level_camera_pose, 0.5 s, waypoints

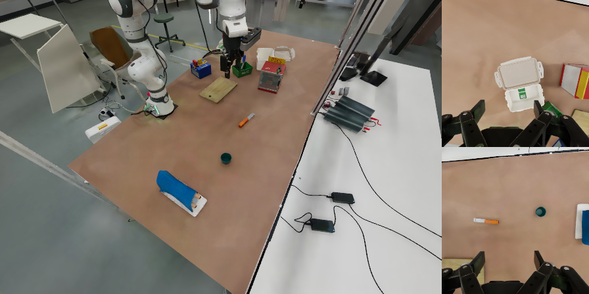R 46 430 711, 4 100 -3, -54 0 -84, 85. L 588 440 1601, -7 100 2, -34 -1 -94, 85. Camera 891, -1 81 58, 100 2 0
R512608428504600497446500416085 L647610650493600502466499406085

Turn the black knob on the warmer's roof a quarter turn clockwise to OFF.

R523616440513599502465507407075 L640617634494600501490500400075
